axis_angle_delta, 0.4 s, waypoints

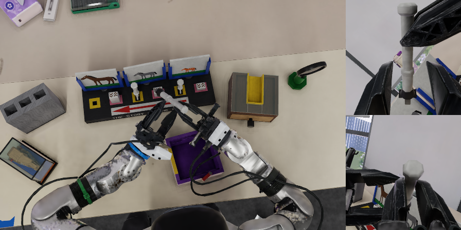R 302 -24 216, 60 74 31, 70 -67 24, 12. L 307 2 193, 71 -66 25, -32 -61 -72, 36. Camera 70 17 958, 28 -3 -96, -11 -99 0

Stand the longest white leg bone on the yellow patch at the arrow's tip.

right position: 0.0 -0.1 -0.1; rotation: 0.70 0.71 -0.05 0.4; gripper: 0.0
left position: 1.1 -0.7 0.5; rotation: 0.37 0.91 0.18 0.4; gripper: 3.7
